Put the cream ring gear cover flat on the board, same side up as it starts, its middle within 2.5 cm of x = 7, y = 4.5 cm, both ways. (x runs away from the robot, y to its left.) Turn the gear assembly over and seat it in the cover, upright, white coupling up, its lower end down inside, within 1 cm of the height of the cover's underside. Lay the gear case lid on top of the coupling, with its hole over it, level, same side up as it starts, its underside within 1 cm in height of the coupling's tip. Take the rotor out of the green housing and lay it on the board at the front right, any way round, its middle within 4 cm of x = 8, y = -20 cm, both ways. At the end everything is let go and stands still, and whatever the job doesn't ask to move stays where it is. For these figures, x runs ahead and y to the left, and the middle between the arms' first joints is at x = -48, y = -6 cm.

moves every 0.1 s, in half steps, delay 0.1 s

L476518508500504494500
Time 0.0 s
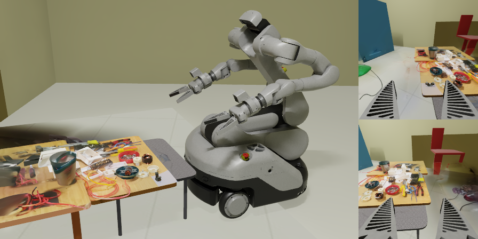C519 R489656767415542469466500594119e646605800 L532651639413537468465498593119e685605695

L454536515502510490500
L424550523501516485489
L405564527500518481489
L394570528499520478488
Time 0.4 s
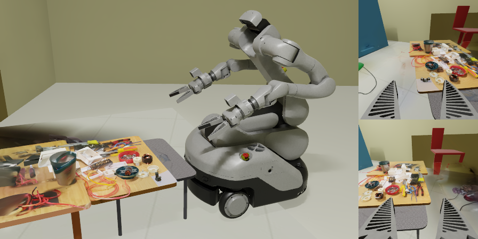C519 R489656767415542469466500594119e646605800 L523660643415546475472499596110e676619686

L391568525499520480494
L390566522499520480488
L390568522499520478493
L388568521499520478489
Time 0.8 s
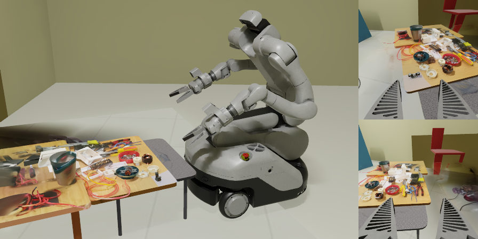C519 R489656767415542469466500594119e646605800 L503676650420559488486501599094e648641667

L389566526501520479493
L391566526501520479489
L393566525501520479493
L411554517500516483492
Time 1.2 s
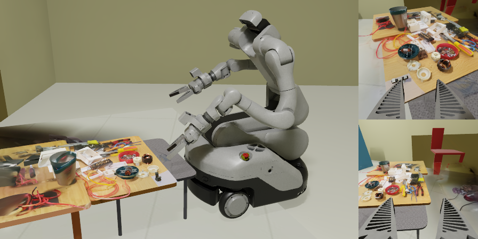C519 R489656767415542469466500594119e646605800 L482692658430571500501501600078e619646653

L429540502498510487500
L460520498498506493500
L484504498
hold
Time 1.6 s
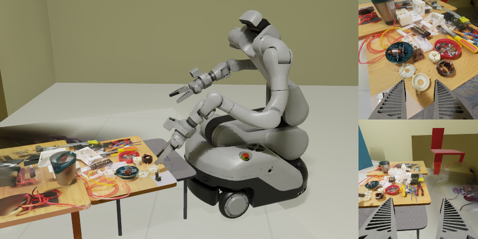C519 R489656767415542469466500594119e646605800 L471699659435576504507501600072e602642646

L501500504
L501500504
hold
hold
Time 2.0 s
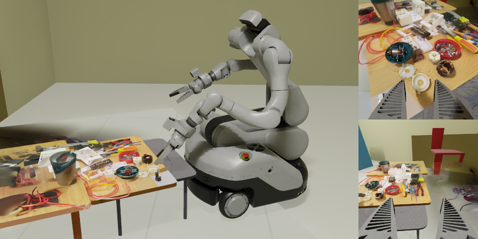C519 R489656767415542469466500594119e646605800 L471699659436576504508501600072e601642645

hold
L484518503
L470536506
L471544502
L480544497
L489536494
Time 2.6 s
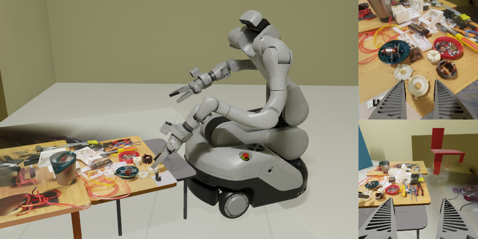C519 R489656767415542469466500594119e646605800 L466706661436576505508500600072e599642646

L496526494
L500512494500498500470
L502506494500498500470
L501502496498500499487
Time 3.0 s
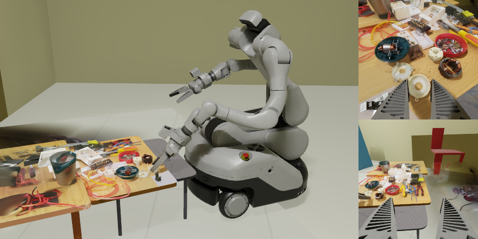C519 R489656767415542469466500594119e646605800 L465710661435576505508500600053e599642646

L501502496498500499492e500496494
L501502496498500499492
L500502494498498499492
L507486498
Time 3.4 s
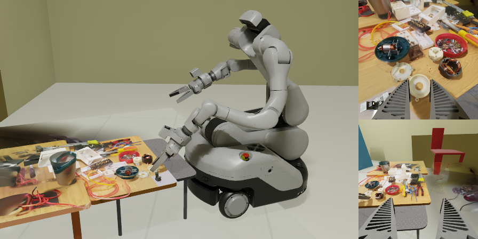C519 R489656767415542469466500594119e646605800 L465710661435576505508500600051e599642646

L515472501
L528478506
L538496514
L529504513
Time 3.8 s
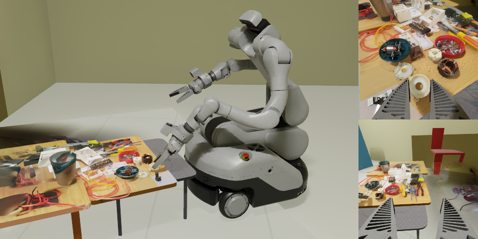C519 R489656767415542469466500594119e646605800 L469706661435576504507501600051e601642646

L512502507e512496491
Le504494489
hold
hold
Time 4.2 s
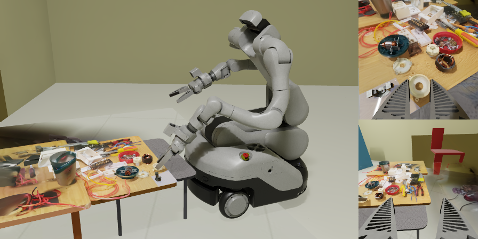C519 R489656767415542469466500594119e646605800 L472707662436577504507501600051e604642646

L499498502
L499498502
hold
hold
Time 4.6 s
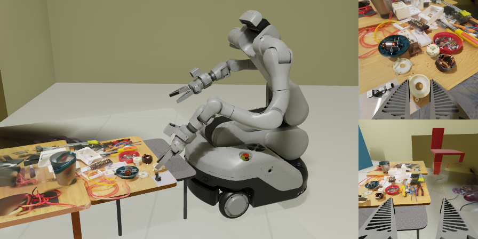C519 R489656767415542469466500594119e646605800 L471707662436577504507501600051e604642646

hold
hold
L500506500
L500512500
L503520499
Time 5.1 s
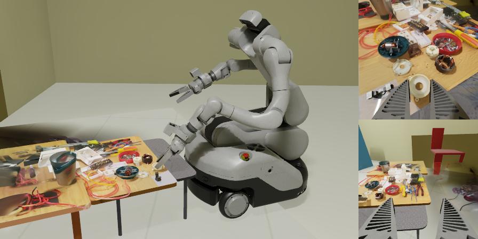C519 R489656767415542469466500594119e646605800 L471707662435576504507501600051e604642645

L503522499
L503516497501500498530
Re498498510 L503510497500500500530e503496492
Re498498510 L503506497500500500521
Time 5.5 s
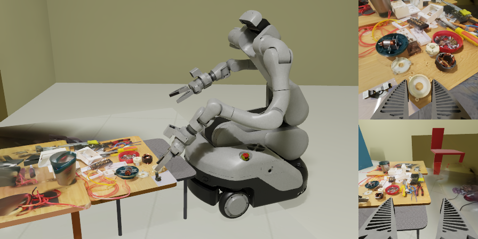C519 R489656767415542469466500594119e646605801 L471709662435576505507500600068e604642645

L503506497
L503506497
L503506499
L503504499
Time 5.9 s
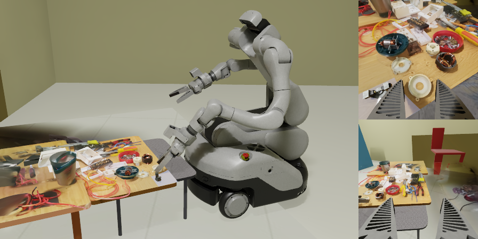C519 R489656767415542469466501594119e645606802 L471710662435576505508500600080e605642644

R487512476503496497500 L507478498
R474524448505492493500 L511452498
R460532411505486491490 L508440501523496502496
R451536387505482491490 L504440501545490506500
